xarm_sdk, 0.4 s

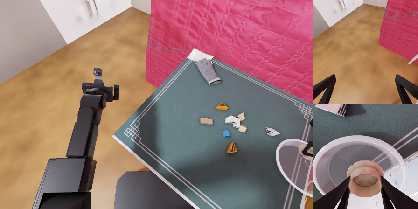R 332 -612 79, 0 1 -100, 19 -98 -1, 49. L 613 260 149, 84 8 -54, 1 -99 -14, 99. Base. Camera 218 26 667, 50 -1 -87, -1 -100 1
right.set_servo_cartesian([332.1, -611.5, 79.0, -179.6, -0.3, 11.1])
right.set_gripper_position(415)
left.set_servo_cartesian([612.5, 260.5, 148.7, -165.7, -55.9, -11.6])
left.set_gripper_position(842)
base.move(0.0, 0.0, 0.0)

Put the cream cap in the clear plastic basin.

right.set_servo_cartesian([326.9, -628.8, 53.5, -180.0, -0.1, 9.8])
right.set_gripper_position(312)
left.set_servo_cartesian([612.5, 260.4, 148.9, -165.6, -56.0, -11.7])
